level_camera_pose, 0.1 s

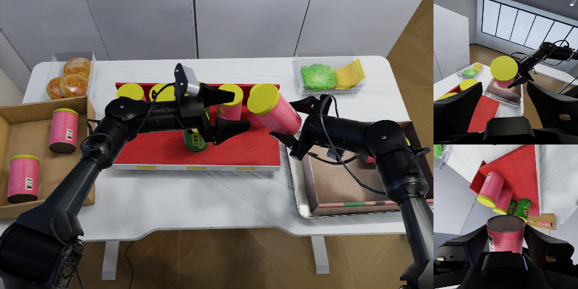R 147 605 390, -62 55 56, -49 29 -82, 68. L 36 547 378, 96 20 22, 27 -28 -92, 90. Camera 846, 0 88 48, 100 0 0
R537651348438555556451529418068 L509637345596520522527472408090

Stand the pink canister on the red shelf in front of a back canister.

R534649348436551558448527419063 L511637345596519522526472408090
